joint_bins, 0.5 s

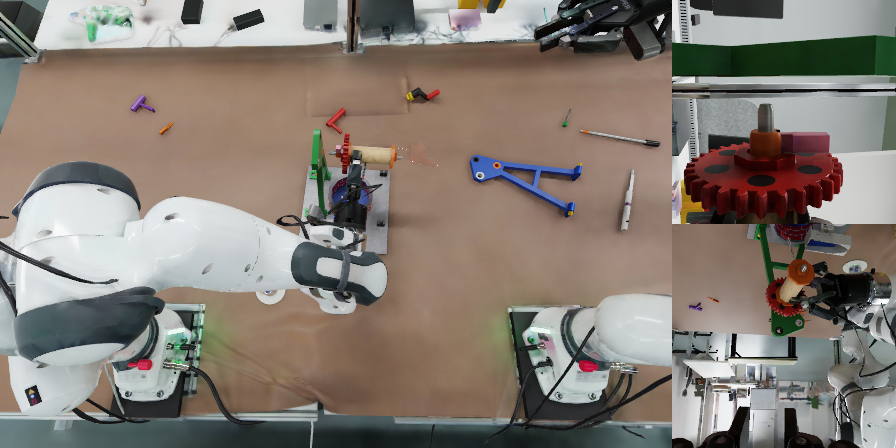R joints -6 -10 0 -116 62 84 68, 469 -318 494, -14 91 -40, -99 -16 -1, 23. L joints -66 29 -10 -125 116 89 115, 391 -6 240, 98 -12 16, -16 2 99, 36. Camera -10 28 930, 33 2 -94, 0 -100 -3

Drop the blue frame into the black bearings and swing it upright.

128 128 128 128 128 128 128 70 129 128 128 128 128 128 128 0
